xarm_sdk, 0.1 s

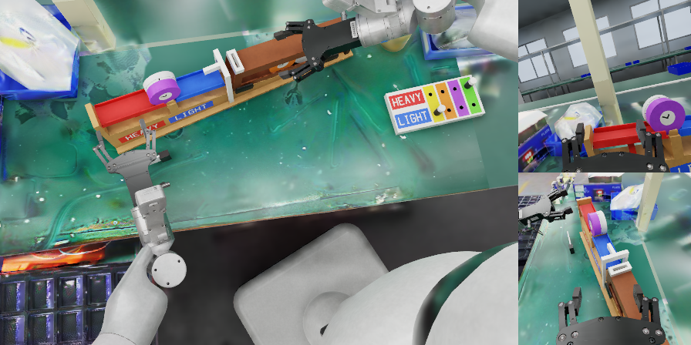R 500 -124 196, 39 82 -42, 90 -43 0, 70. L 536 198 167, 95 -21 21, -17 -96 -21, 70. Camera 192 124 948, 19 -12 -97, -53 -85 0
right.set_servo_cartesian([500.1, -123.6, 195.6, 179.3, -65.0, 65.0])
right.set_gripper_position(843)
left.set_servo_cartesian([536.4, 198.3, 166.9, -44.6, -72.9, -146.7])
left.set_gripper_position(844)

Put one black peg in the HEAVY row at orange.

right.set_servo_cartesian([500.1, -123.4, 195.6, 179.3, -65.0, 65.0])
right.set_gripper_position(850)
left.set_servo_cartesian([531.7, 202.7, 176.4, -69.8, -77.2, -126.8])
left.set_gripper_position(850)
